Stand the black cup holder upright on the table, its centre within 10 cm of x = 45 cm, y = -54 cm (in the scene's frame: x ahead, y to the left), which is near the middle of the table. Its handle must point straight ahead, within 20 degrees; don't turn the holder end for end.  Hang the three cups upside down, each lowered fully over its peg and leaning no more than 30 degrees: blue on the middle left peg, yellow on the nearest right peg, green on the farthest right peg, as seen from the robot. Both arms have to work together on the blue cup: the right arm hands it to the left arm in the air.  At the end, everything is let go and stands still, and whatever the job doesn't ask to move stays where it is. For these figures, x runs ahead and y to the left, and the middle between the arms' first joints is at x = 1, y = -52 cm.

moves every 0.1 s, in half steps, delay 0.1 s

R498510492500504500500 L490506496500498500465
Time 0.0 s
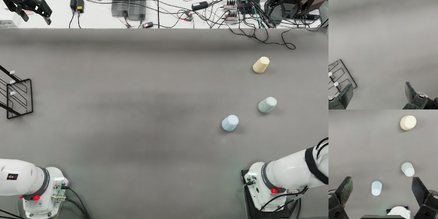C566 R624644417499600501599501484085e630593298 L381649408498600501599502488085e370591289

R494518484500508500500 L480514494500498500465
R489538468502516498500 L460528485500494500466
R483552452504524498500 L442538481502492500481
R478560435506530496500 L431544472502492500500
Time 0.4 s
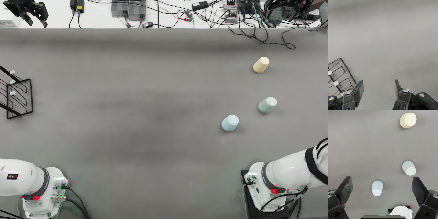C566 R623650416499600499598501478085e630592296 L377653408498600500600502490051e370591288

R478560421506534494500 L425544462502492498500
R480560415506536494500 L425542456502492498500
R482560414506536494500 L429540452504492498500
R484562416508536494500 L433538452504492498500
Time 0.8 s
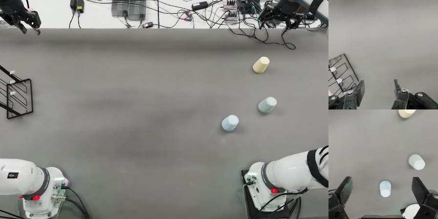C566 R619660407500600499592500461085e631590288 L365662405498600499600502496051e368590286

R484562418508534492500 L435538452504492498500
R484562420508534492500 L435540454504492498500
R484560422508534492500 L433540456504492498500
R486560424508536492500 L433540456504492498500
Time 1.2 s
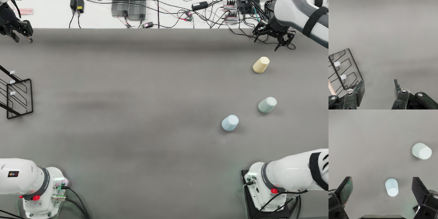C566 R616671397503600500584498445085e632589279 L354669401498600498600502502051e366589283

R486560424508536494500 L433540458504492498500
R486560424510536494500 L435538458506492498500
R488558426510536492500 L435538458506494498500
R488558426510534492500 L435538458504494498500
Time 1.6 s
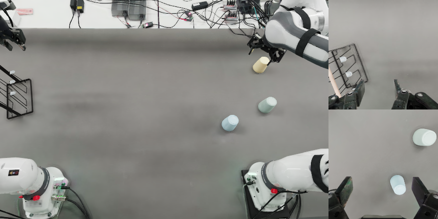C566 R613682388505600500572497431085e632588273 L343677397498600498600502508051e365589281

R488556428510534492500 L435538458504492498500
R490556428510534492500 L437538460504492498500
R492556430510536492500 L437538460504492500500
R492556430510536494500 L437538462504492500500
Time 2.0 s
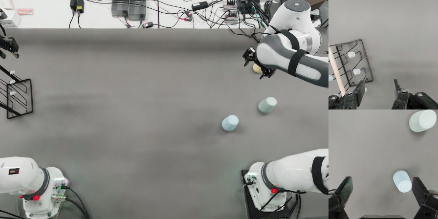C566 R609693378507600500559495419085e632588268 L332685392499600498599501514051e363589280

R494556432510536494500 L435538464504492500500
R496554434510536492500 L433540466504494500500
R496554434510536492500 L433542468504494500500
R496554436510536492500 L431544470504492500500
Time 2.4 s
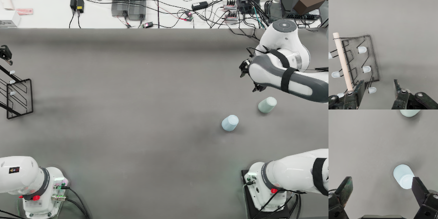C566 R606703369509600499543495410085e631589264 L321692387499600499598501519051e362589280

R496554436510536492500 L431546472502492500500
R495554438510536494500 L431550476502492498500
R495554438512536494500 L431552478502492498500
R495554438512536494500 L430552480502492498500
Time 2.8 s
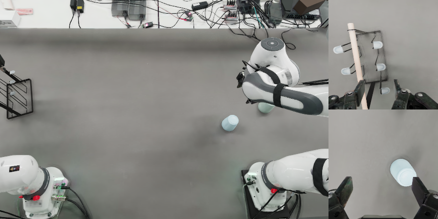C566 R603714360512599498526495404085e630589262 L310699382499600499597501524051e360589281

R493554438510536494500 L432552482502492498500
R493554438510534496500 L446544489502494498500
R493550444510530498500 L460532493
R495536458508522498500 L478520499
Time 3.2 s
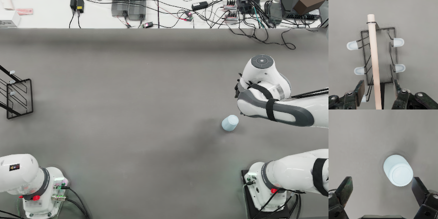C566 R601724350515599498510497401085e629589262 L301706378498600498596502529051e358590284

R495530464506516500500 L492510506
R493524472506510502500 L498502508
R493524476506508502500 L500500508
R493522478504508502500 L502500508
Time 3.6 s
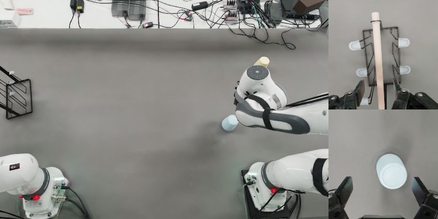C566 R600729346516599499506498400085e628589261 L300707378498600498596502529051e357591286

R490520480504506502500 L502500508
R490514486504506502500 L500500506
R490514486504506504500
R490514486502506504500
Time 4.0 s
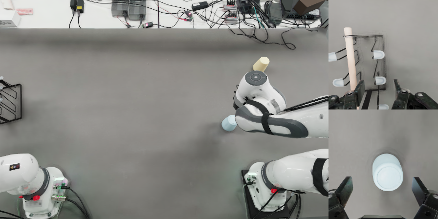C566 R600731343516599500505499400085e627589261 L300707379499600499596501528051e357591286

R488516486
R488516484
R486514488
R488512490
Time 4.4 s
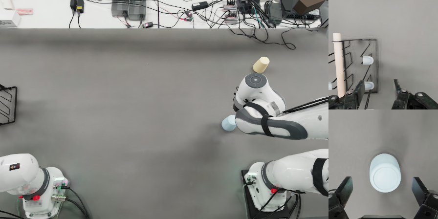C566 R600733342516599500504499400085e627589261 L300707379500600499596501528051e357591286

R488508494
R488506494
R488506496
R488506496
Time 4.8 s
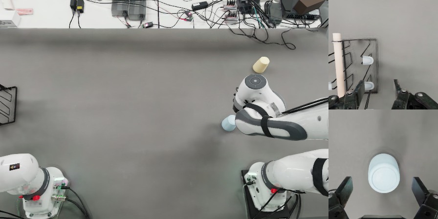C566 R600733341516599500504499400085e627589261 L300707379500600499596501528051e357591286

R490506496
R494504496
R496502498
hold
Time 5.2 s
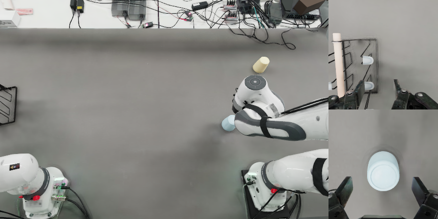C566 R599734341515599500502499400085e627589262 L300707379500600499596501528051e357591286

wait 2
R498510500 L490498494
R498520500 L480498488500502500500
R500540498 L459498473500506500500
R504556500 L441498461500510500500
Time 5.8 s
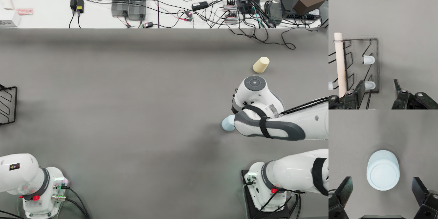C566 R597736341514599500502500400085e626589264 L298707377500600499596501527051e356591285

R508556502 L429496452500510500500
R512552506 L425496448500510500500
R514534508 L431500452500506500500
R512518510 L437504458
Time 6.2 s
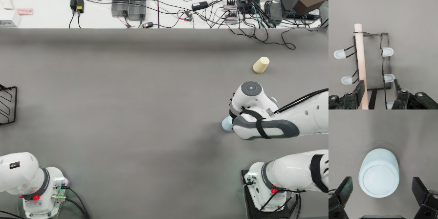C566 R597743339513599499501499400085e624589272 L286707369499600499598501522051e355591285

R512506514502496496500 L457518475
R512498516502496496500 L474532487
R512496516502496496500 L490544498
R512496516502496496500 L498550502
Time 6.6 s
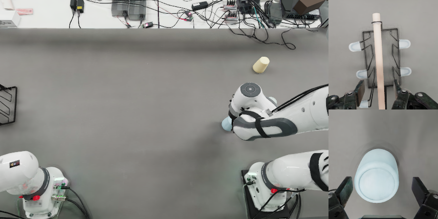C566 R597744339513599499501499400085e623589275 L280710366499600500598501522051e353591286

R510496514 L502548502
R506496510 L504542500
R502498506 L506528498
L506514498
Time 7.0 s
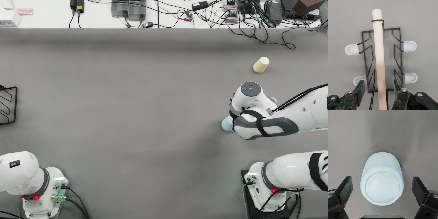C566 R598744341514599500503500400085e623589275 L279716366499600499598501522051e352593289

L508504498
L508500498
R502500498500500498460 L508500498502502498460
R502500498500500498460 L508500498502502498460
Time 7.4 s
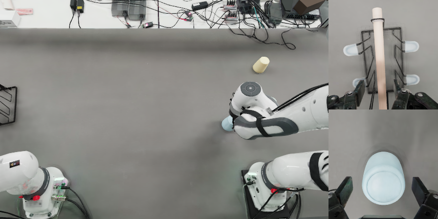C566 R598744341514599501503500400083e623589275 L279717366499600499598501522050e351593290

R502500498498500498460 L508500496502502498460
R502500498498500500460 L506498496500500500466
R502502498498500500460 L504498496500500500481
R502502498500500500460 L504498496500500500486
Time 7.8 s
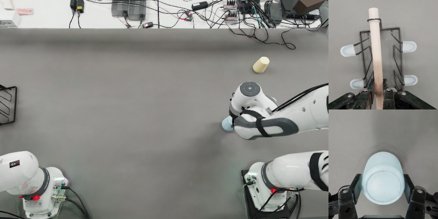C566 R598744341515599500503500400060e623589275 L280717366500600500598500521014e352593290

R502502498500500500460 L504498496500500500486
L504498496500500500486
L504498496
L504498496
L504498496
L504498496
R500490498 L502484496
R500478498 L502470496
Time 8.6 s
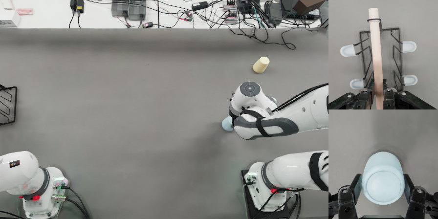C566 R598744341515599500503500400060e623589274 L280717366500600500598500521014e352593289

R488446502 L518444496
R478416503 L532416499
R458394511 L556416501
R444382515504496504490 L574428502
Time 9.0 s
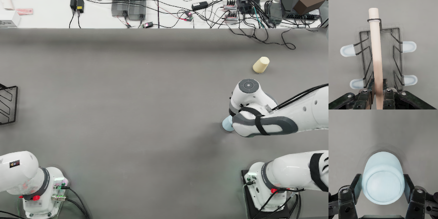C566 R597739342517599497501497400060e624589271 L284712366501600500598499520014e354592286

R438382513506496504490 L586446502
R434390510504496506490 L594466500
R430398508504496508490 L594474500
R426402508502496508490 L592478500498500504490
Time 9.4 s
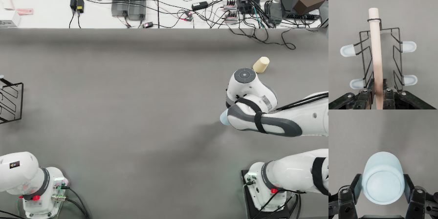C566 R589725345518598499501499400060e625589263 L298708367502600500598498520014e358589278

R440426501502496508490 L560478501
R438426499500498508490 L558476503
R434422496500498506490 L560474505502500504490
R426412498500500506490 L572474510
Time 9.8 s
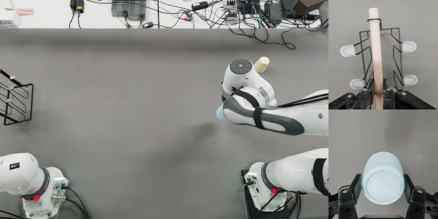C566 R583716348518598500503499400060e626589261 L310709367502600499598498519014e361588274

R436428494500500508490 L554474509
R432426494500500508490 L558474509502500506490
R430424494500500508490 L562474509502500506490
R420416496500500508490 L574474512504500506490
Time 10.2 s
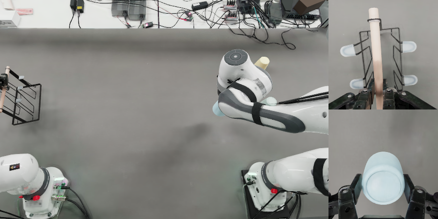C566 R576707350518598500503500400060e625589261 L321709367502600498598498518014e363588270

R432432492500500508490 L554474511504500506490
R432436490498502508490 L558474511504500506490
R434440490496502508490 L564474512504500506490
R428438490496502508490 L574476514504500504490
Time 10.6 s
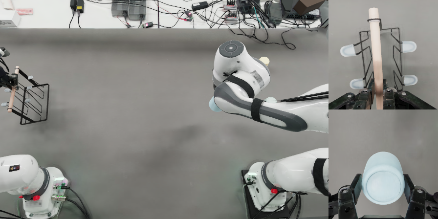C566 R570698352518598502503502400060e625589260 L332709367502600498599498516014e365588267

R432448490496500508490 L584476516504502504490
R438458489494500508490 L590474516
R448468487494500508490 L590474518
R456478485494500508490 L592474518504500502490
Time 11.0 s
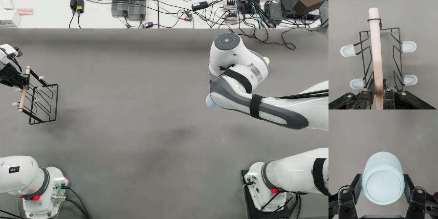C566 R565693353518598503503502400060e624589261 L345709368500600497599500514014e367587265

R462484485494500508490 L594474518
R468488483494500508490 L594474518506500500490
R470488481494500506490 L598474518
R470488481496500506490 L600474518506500498490
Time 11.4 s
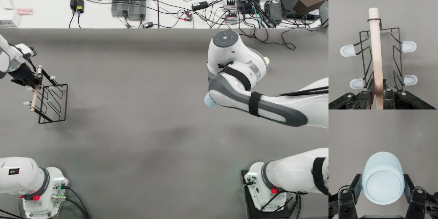C566 R564692353518598502503501400060e624589263 L359709369499600497599501511014e368587264

R470486481496500508490 L600474518
R474488483496500506490 L602472518
R484492488 L602474520504498496490
R494496494 L602474520
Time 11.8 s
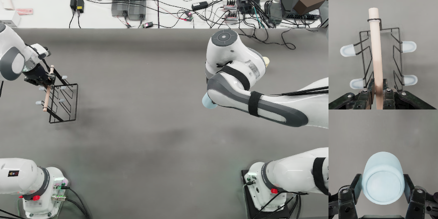C566 R560691351516599500503500400060e624589263 L373709369498600498600502510014e370587264

L601472522504500496490
L605472527
L605472529
L609474533504500496490
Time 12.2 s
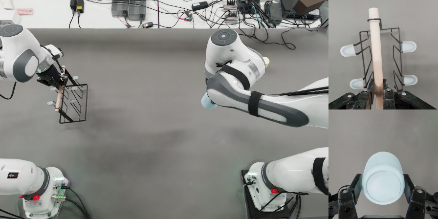C566 R560690351515599500502499400060e624589263 L387708368498600499600502508014e371587263

L611476535
L611480537
L615484539500500496490
L617486541
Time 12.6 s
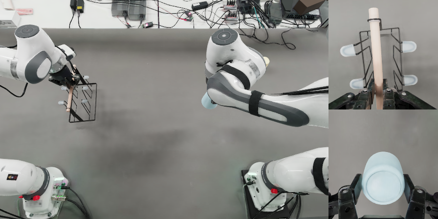C566 R560690351515599500502499400060e624589263 L400707368497600501600502506014e373588264

L619488541
L619490541496500494490
L621490541496500494490
L619490539
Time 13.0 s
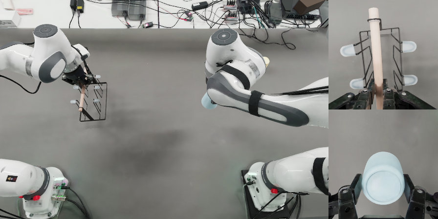C566 R560690351515599500502499400060e624589263 L415707370498600501600502504014e375588269

L619488539496500496490
L621488537
L617488537
L615488535498500500490
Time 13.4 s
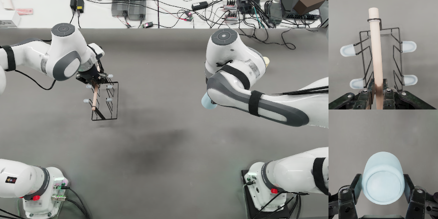C566 R560690351515599500502499400060e624589263 L430707371500600501600500503014e377589275

L613488535
L611490535496502502490
L613490535
L613490537
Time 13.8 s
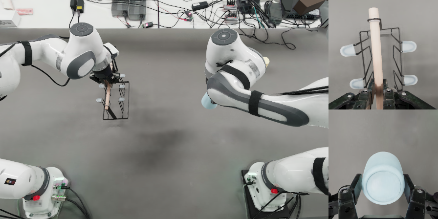C566 R560691351515599500502499400060e624589263 L445707372500600501600500501014e380590282

L613490537498500502490
L615492537
L615492535
L613492535496500502490
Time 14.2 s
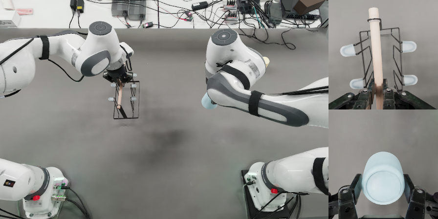C566 R560691351515599499502499400060e624589263 L459706373500600501600500499014e384593290

L615492535
L615494537
L615494537
L615496537
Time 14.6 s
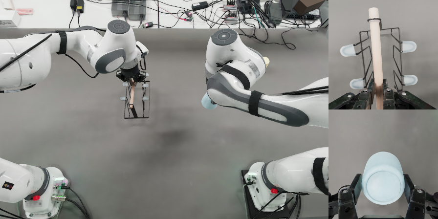C566 R560691351515599499502499400060e624589263 L474706373501600500600499498014e389597297

L615496535
L613498535
L613506535
L605512537500494502490
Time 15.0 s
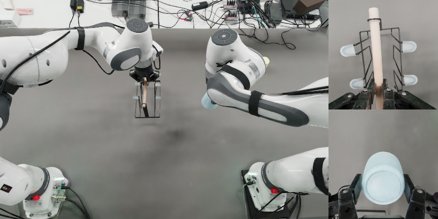C566 R560691351515599499502499400060e624589263 L488706374501600500600499497014e396603304

L593518536500494502490
L565514534500494504490
L543524533500494504490
L525528533500494504490
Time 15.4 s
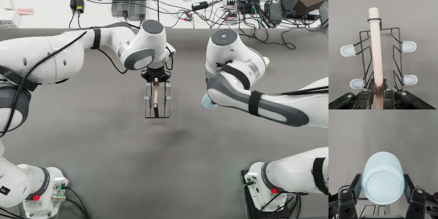C566 R560691351515599499502499400060e624589263 L499708375502600499600498497014e401608309

L517530530502494504490
L515522528502494504490
L517520526502494502490
L519518526504494502490
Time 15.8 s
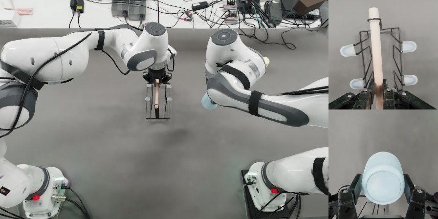C566 R560691351515599499502499400060e624589263 L499712375500600498600500498014e403610311

L519518526504496502490
L519520526504496502490
L519520526504496502490
L519518528504494500490
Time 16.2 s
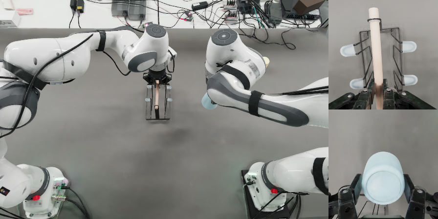C566 R560691351515599499502499400060e624589263 L499714375500600498600500497014e404611311

L517518528504494500490
L517514526504494502490
L515510524504496502490
L515506524504496502490
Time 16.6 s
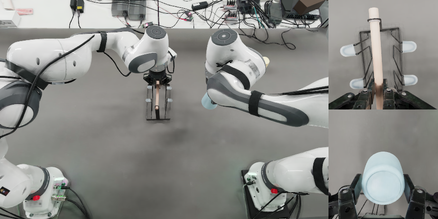C566 R560691351515599500502499400060e624589263 L499716376500600497600500498014e404612312

L515504524504496502490
L515504526506496502490
L515504526506494502490
L517502522504496500490
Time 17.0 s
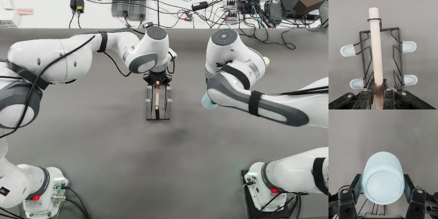C566 R560691351515599500503499400060e624589263 L499717376499600499600501498014e405613312

L516500518
L512496514
L504496510
L498496504
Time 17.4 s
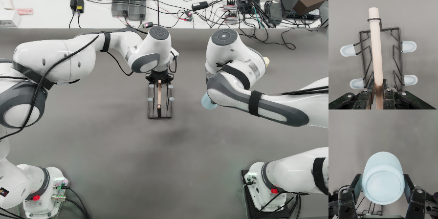C566 R560691351515599500503499400060e624589263 L502717379500600500600500499014e406614313

L496496498
L494496496
L494496494
L496496494
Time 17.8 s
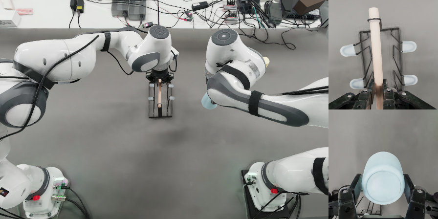C566 R560691351515599500503499400060e624589263 L501717379500600500600500500014e406615313

L496496496
L496496496
L496496496
L498496496
L498496496
L498496496
L496496498
L496496498
L496496498
L496498498
hold
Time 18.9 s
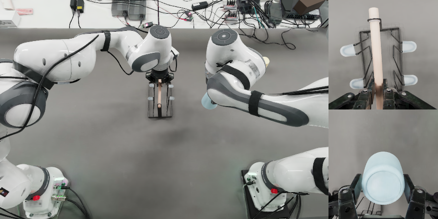C566 R560691351515599500503499400060e624589263 L501717379500600500600500499014e406614313

hold
L496502498
L496502498
L498502498500500500523
L498500500500500500523
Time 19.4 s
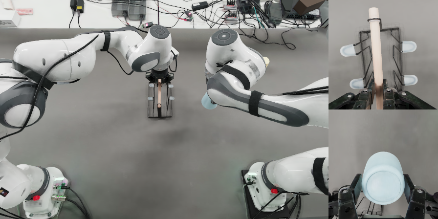C566 R560691351515599500503499400060e624589263 L501717379500600500600500499014e406614313

L498500500500500500523
L498502500500500500514
L498510498
L496514498
